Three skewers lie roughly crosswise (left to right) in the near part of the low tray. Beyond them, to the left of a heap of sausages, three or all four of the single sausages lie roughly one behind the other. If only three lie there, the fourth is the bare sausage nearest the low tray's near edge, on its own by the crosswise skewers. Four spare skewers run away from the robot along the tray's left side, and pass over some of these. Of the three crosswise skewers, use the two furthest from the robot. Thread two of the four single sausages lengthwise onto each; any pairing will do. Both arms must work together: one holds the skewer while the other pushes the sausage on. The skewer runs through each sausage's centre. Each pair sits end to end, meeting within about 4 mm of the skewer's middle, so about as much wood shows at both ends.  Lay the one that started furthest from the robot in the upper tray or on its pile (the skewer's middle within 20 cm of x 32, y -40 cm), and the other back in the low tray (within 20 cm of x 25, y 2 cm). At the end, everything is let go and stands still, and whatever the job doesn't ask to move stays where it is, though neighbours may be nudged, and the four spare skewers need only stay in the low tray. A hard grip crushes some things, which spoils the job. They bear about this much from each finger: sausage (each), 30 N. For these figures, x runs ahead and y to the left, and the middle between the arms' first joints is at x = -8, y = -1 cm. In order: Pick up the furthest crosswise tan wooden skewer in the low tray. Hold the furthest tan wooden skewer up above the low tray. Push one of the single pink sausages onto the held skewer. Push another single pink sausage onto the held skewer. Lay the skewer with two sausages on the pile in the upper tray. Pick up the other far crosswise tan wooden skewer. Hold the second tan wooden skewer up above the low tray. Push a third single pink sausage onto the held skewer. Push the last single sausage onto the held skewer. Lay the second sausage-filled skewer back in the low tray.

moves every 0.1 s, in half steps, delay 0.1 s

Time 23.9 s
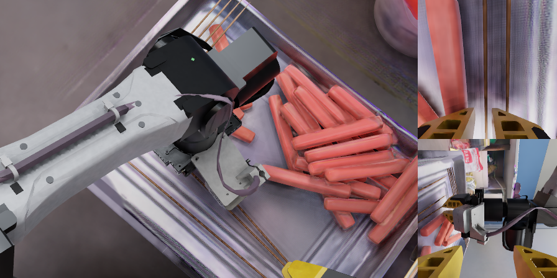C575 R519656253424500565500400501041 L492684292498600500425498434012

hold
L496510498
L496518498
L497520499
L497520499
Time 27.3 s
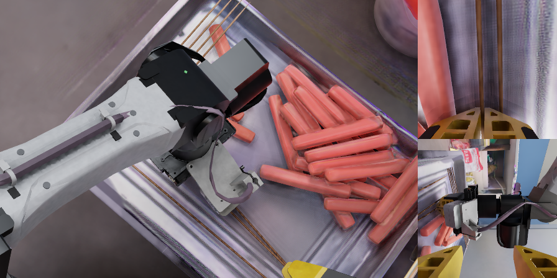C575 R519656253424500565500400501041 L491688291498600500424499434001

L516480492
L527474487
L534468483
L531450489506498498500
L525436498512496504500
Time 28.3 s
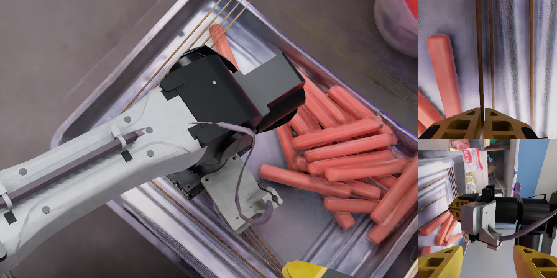C575 R519656253424500565500400501041 L493678285491600502423495436001

L426454493512496497500
L413458487509496496500
L410464487508496497500
L409470485506498498500
L411472484507498500500
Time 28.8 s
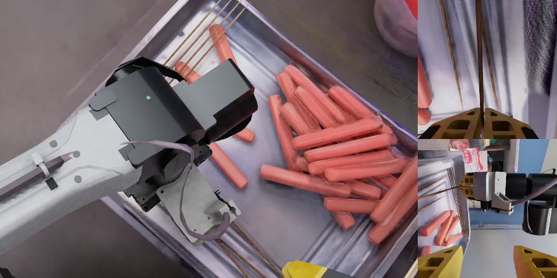C575 R519656253424500565500400501041 L478672281492600504424497435001

L420466490508488495500
L426462496509480492500
L441458505510468486500
L456458509509460485500
L469458511508454483500
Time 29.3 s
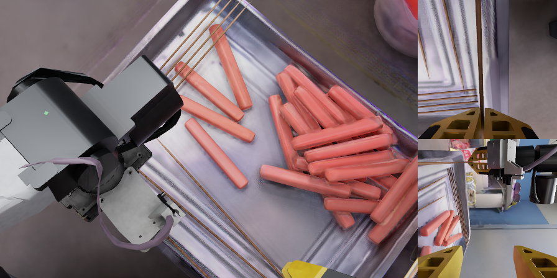C575 R519656253424500565500400501041 L466667280496600508432503427001

L475456509507450481500
L491450504507456481500
L503442501508464483500
L513444501509476485500
L514450500508484487500
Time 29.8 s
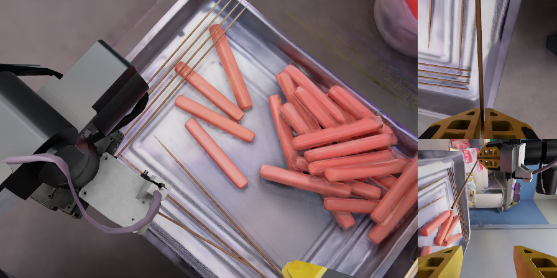C575 R519656253424500565500400501041 L463662281500600509451508413001

L512462500508490490500
L508468502506492491500
L504472502506494491500
L504472502506496491500
L504472502506496491500
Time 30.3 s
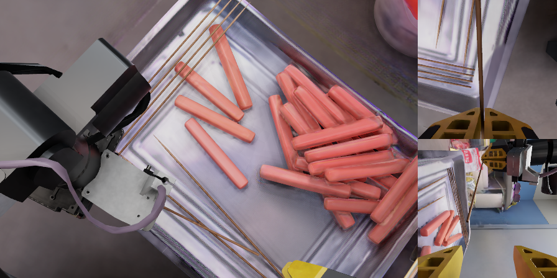C575 R519656253424500565500400501041 L464660280501600510455509411001

L504472502506496491500
L502478503506496494500
L500486500504498495500
L500492500
hold
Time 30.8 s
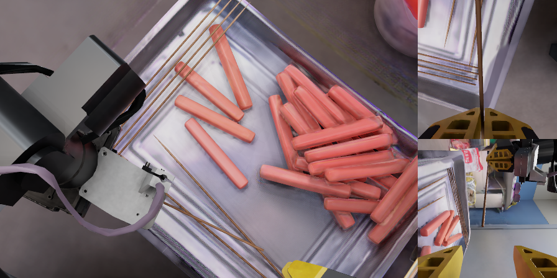C575 R519656253424500565500400501041 L464657281504599512457513411001

hold
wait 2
L502500499
L505498497
L512494492
L519492485
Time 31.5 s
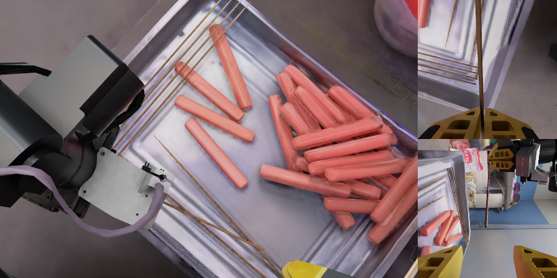C575 R519656253424500565500400501041 L465656280505599513457513411001

L525494484
L528498484
L532502486
L530506488499496506500
L520508494499494506500
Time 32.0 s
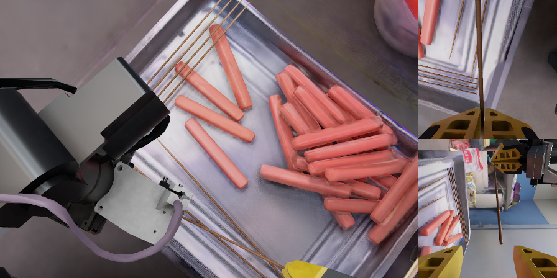C575 R519656253424500565500400501041 L471654276507599512455514412001

L515508497500494507500
L516508499502496506500
L516508499502498506500
L511508502502498506500
L511508502503498505500
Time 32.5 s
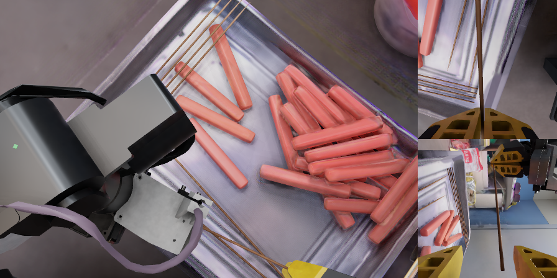C575 R519656253424500565500400501041 L474654274507599511457513411001

L513508501503500505500
L512508500503500508500
L511510502502500506500
L508510505503498505500
L504508507503498505500
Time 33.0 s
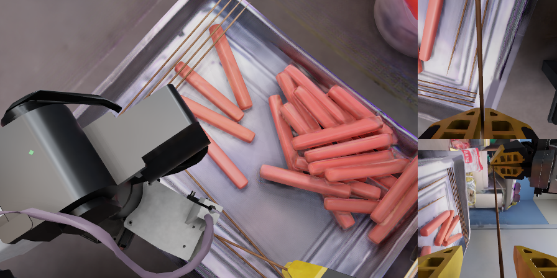C575 R519656253424500565500400501041 L476655272506599510457512410001

L504508507503500505500
L503508508504500507500
L503508508504500507500
L504508509504500507500
L501506509
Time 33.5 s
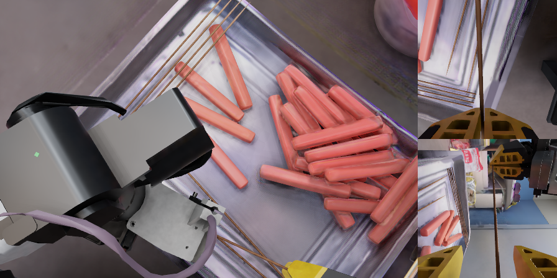C575 R519656253424500565500400501041 L477655272505599511458512410001

L502502506
hold
hold
hold
R500500500500500500460
